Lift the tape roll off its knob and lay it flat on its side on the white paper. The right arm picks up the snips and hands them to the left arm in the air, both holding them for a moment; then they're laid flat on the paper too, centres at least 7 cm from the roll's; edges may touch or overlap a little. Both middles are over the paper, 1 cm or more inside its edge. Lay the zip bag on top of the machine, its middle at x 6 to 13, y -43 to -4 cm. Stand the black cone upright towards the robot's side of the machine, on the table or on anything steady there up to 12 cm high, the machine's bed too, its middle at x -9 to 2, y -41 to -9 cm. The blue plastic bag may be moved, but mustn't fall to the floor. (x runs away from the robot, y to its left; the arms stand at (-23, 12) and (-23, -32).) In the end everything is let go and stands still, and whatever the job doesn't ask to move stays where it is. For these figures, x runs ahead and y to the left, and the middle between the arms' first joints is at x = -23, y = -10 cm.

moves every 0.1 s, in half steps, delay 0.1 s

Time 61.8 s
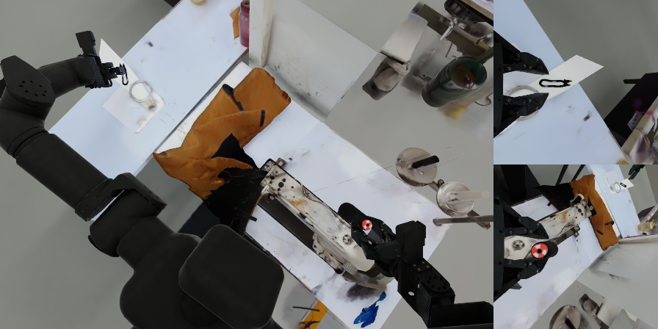C579 R574688248481582554596504527038e590643140 L371751392488586549597500525041e385635302

R396488451492498503490e494486492
R391508450488496504490e502504503
R393520454488496501490
R404546461486494498490e528558549
R415572462484492495490e531568560
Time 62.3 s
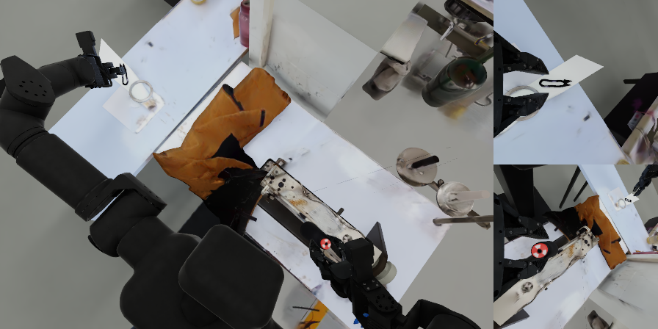C579 R549692236481587545596507527038e591644142 L371751392488586549597500525041e385635302

R430604468481490495490e526576563
R449620474480490490490
R465624481481492489490
R468626482480490490490
R475624484484492492490
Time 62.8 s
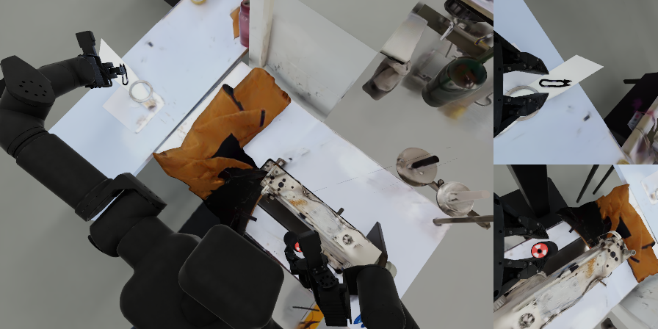C579 R540721231490595530595500532038e595662156 L371751392488586549597500525041e385635302

R477620487486494495490
R483598488492496499490
R485580491
R492558493e489518493
R494542495e495508496
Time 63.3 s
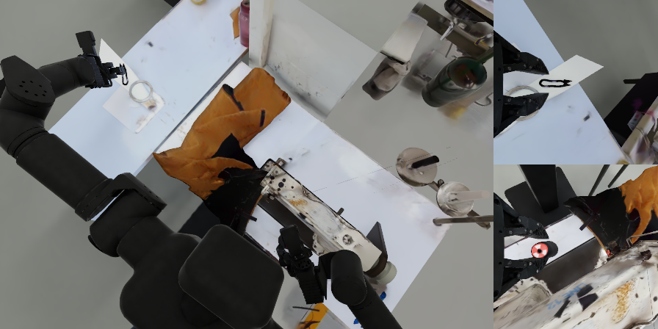C579 R538745230491596525594499535038e591676159 L371751392488586549597500525041e385635302

R498528497
R498522497
R496512498
R494502499
R497498502
